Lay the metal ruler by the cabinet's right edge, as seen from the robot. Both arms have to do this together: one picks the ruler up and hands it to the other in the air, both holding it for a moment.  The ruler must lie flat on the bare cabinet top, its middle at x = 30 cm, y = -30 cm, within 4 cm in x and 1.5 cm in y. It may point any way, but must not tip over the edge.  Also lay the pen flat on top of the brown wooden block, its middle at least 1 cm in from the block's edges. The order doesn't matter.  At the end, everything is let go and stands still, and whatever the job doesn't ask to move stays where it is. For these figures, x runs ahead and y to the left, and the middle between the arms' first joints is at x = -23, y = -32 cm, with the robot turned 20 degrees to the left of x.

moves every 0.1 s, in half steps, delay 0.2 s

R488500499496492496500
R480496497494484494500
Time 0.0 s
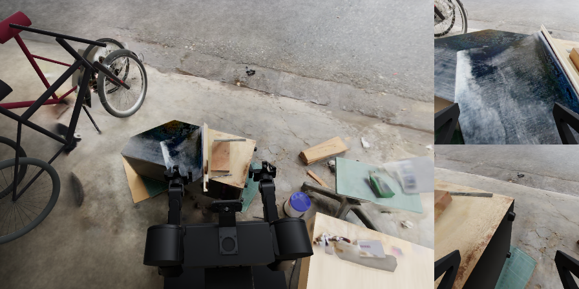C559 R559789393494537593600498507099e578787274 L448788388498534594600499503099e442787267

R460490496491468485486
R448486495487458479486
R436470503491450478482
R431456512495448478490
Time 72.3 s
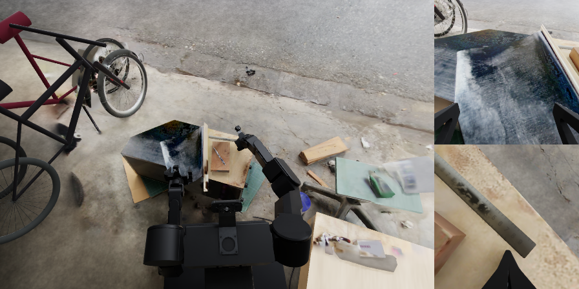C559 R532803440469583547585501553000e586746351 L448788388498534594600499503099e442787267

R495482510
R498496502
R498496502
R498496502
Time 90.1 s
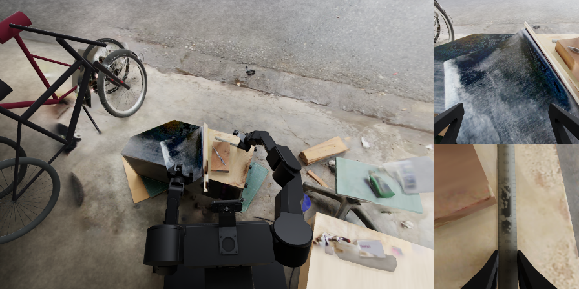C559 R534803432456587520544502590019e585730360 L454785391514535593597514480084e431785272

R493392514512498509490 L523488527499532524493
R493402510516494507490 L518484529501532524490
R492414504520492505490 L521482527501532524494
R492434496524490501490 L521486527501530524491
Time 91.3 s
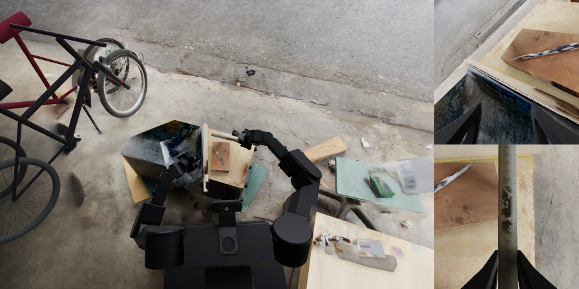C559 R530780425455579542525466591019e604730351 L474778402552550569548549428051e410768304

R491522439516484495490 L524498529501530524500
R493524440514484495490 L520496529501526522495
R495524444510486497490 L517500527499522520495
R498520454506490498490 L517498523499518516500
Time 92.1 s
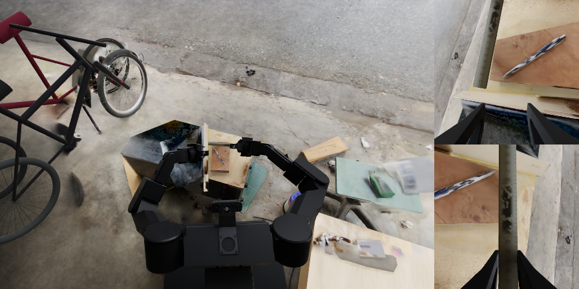C559 R527778416453571552507444583019e610732346 L482778408558565550507557418044e409754325

R506528466 L517494511502510506500
R506526468498496500490 L515494513500508506500
R504524470500496500490 L517494511500508506500
R508526470 L515494511502506502500
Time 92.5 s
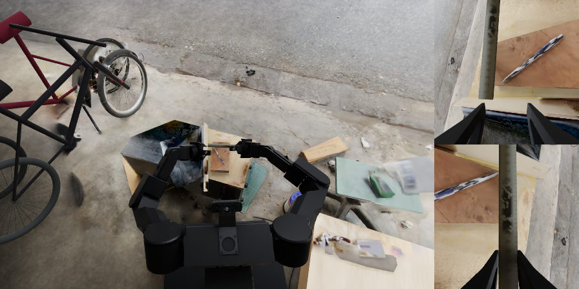C559 R526778415453570553505441581019e611732345 L485778409558567546499557418044e411751329

R507526472 L512494507
R507526474 L506500504
R507526476 L504498504
R507526476 L504498504
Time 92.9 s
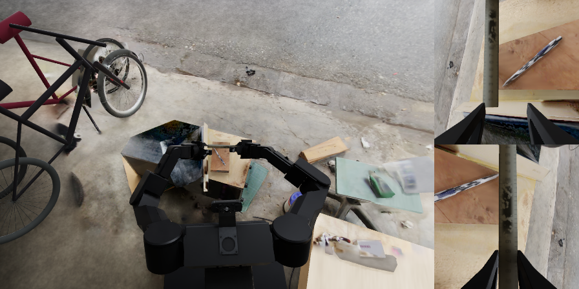C559 R526778414453570554504440580019e612733344 L486777409559568544496557418044e411750331

R507520482 L504498504
R502506492 L504496504
L506496504
L504496502
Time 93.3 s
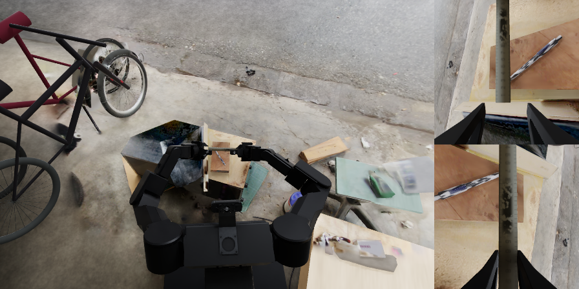C559 R527782412453571552504442582019e612734343 L486777410559568544496557418044e411750331

hold
hold
hold
hold
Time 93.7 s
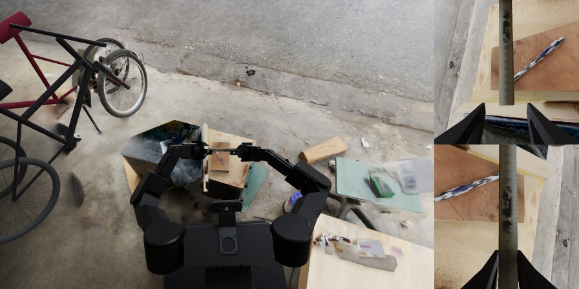C559 R527782411453571552504442582019e613734343 L487777410559568544496557418044e412748333

hold
Le486476507
Le471452516
L484504499500500506500e461434518
L472506501498496506500e457428516
L490506499e467424522
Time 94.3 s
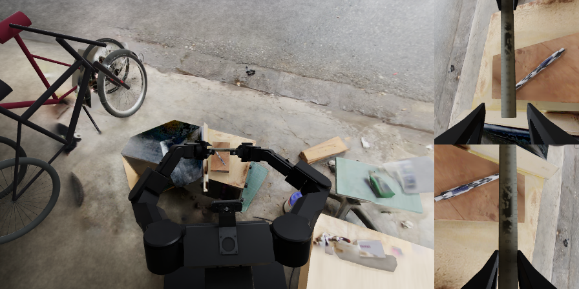C559 R527782411453571552504443582019e613734343 L488776410559567545496558418044e409742335

L504504496e477418527
L494504498e479426523
L482506501
L490502499
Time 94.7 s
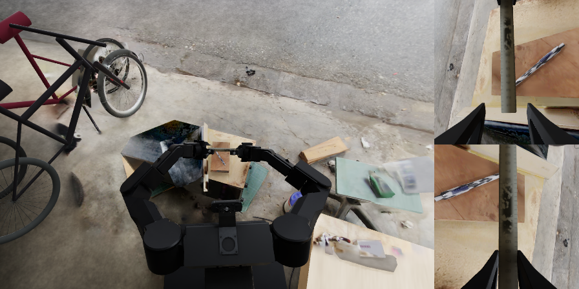C559 R527782411453571552504443582019e613734343 L488777410558568544494557418044e406734338

hold
hold
hold
hold
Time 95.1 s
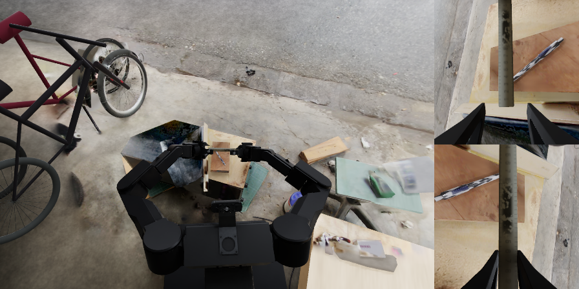C559 R527782411453571552504442582019e613734343 L487777410558568544496557418044e404730339

hold
hold
hold
hold
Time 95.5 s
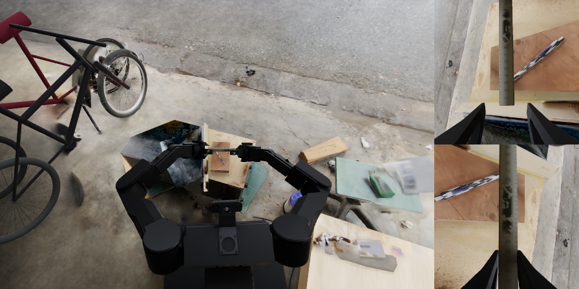C559 R527782411453571552504442582019e613734343 L487777410558569544496557418044e404729339

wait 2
L508512506500500498500
L515520511
L511524511
L518526509498500498500
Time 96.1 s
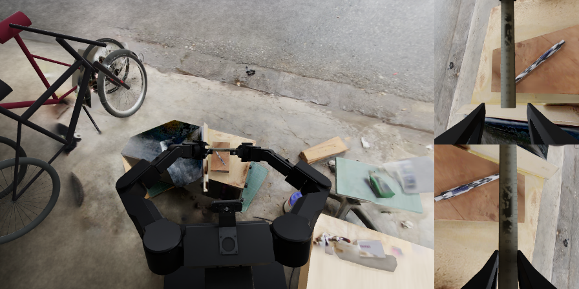C559 R527782411453571552504442582019e613734343 L487777411559567545497558418044e404729340

L526526509
L526530507
L522530505
L518524503
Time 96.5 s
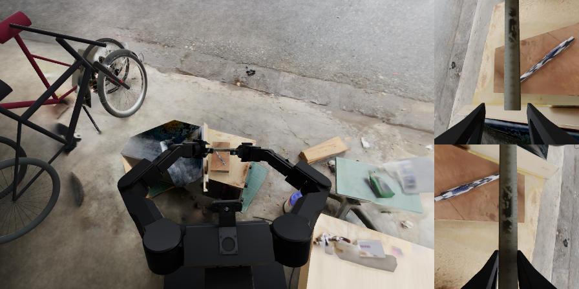C559 R527782411453571552504442582019e613734343 L489779413559566546497558419044e406729340

L516524503
L520526503
L522528503
L520524501
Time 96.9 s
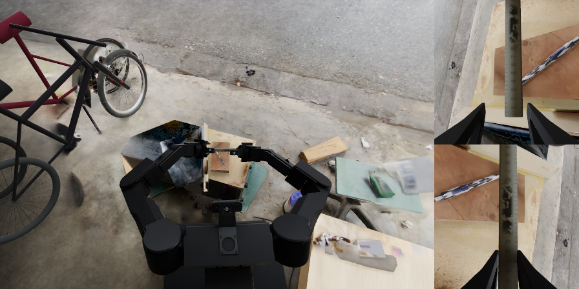C559 R527782411453571552504442582019e613734343 L490780415559566546497559419044e408730342

L516522497
L512518497
L512518497
L512518497
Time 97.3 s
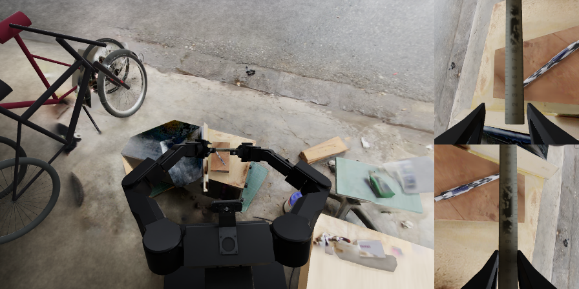C559 R527782411453571552504443582019e613734343 L491781415559566546497558419044e409730342

L512518495
L510516493
L506514494
L500510498
hold
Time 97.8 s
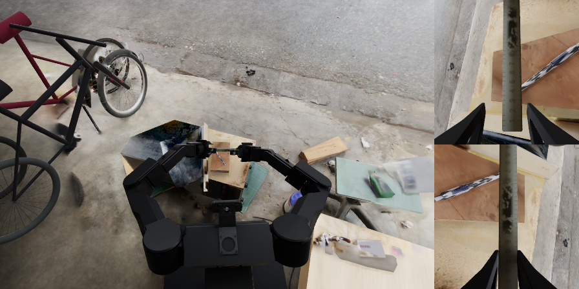C559 R527782411453571552504442582019e613734343 L492783415559567545497558418044e410731343

hold
L502502498500500500460
L502502498500500500460
L502500498500500500472
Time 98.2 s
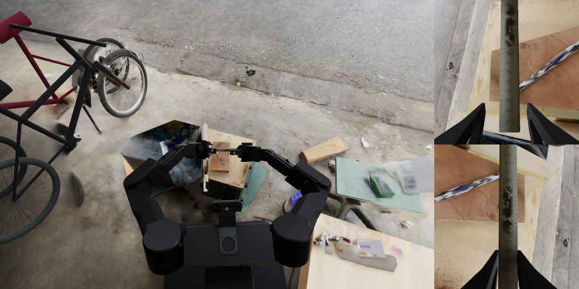C559 R527782411453571552504442582019e613734343 L492784415559567545497557418024e410731343

L502498500500500500482
L502498500500500500482
L502496500500500498482
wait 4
R500498500500500500525
R500500500500500500525
R500500500500500500521
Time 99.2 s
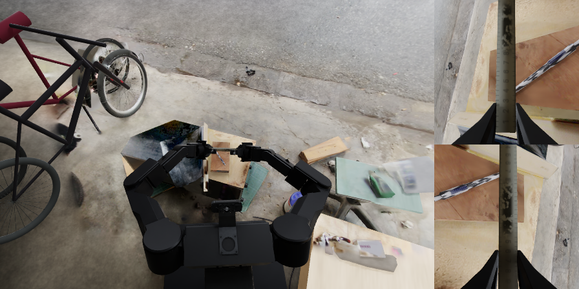C559 R527782411453571552504442582021e613734343 L492784415559567545497557418019e410732343

R500500500
hold
hold
hold
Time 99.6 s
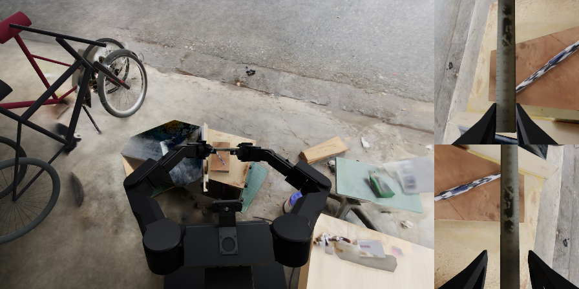C559 R527782411453571552504442582042e614733342 L492784415559567545497557418019e410732343

R513486491
R525474481
R549468477496504504500 L504500496498496500490
R563472475490506507500 L510500495496492498490
R565480479488506505500 L519498489496492496490
R567490484483510509500 L533498482494488494490
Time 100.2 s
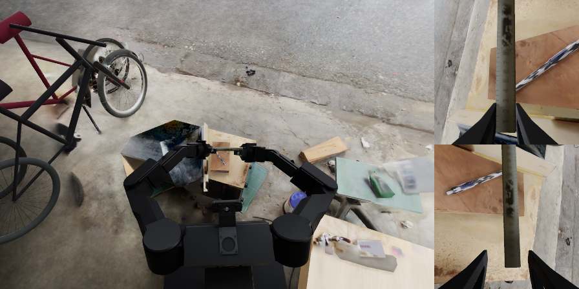C559 R537777406451572549508448585042e621730337 L492784415557568546501556417019e411734342

R567492486481510513500 L543494476493482490490
R571500488481510509500 L548494472493484490490
R577502492479514509500 L548496470491484489490
R581502492477514511500 L545492474491482489490
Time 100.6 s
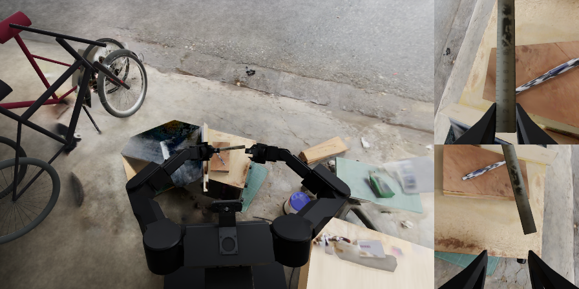C559 R547775402447574542515459590042e628726331 L496785412553568550514551415019e412738340

R582506494479514509500 L543492474493484490490
R586506499479516509500e526488465 L546492472491482489490
R582504494477516511500e524490467 L546492472491480489490
R580504498479516509500 L548492472493484490490
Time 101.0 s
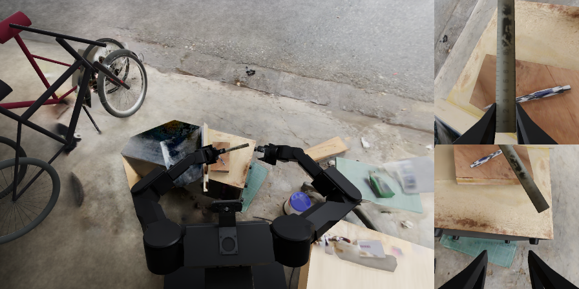C559 R560774398442574533525478594042e634721324 L503785408547570554533543416019e417746338

R584504496480516507500 L552492469491480489490
R586502497479516511500 L550492469489476489490
R568506500486514505500 L548492472493486490490
R556508505490514501500 L548492472491484487490
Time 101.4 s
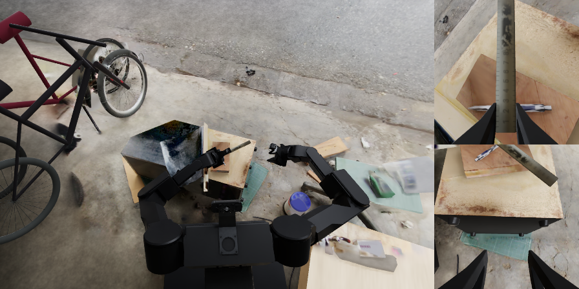C559 R574773395438574527533494594042e638719320 L510786404541572556549535420019e423754336

R536506498490506505500 L543492474489472489490
R528508499492506502500 L560492463487470485490
R524508505496506498500 L570492458487472483490
R512506503 L562490465487472485490
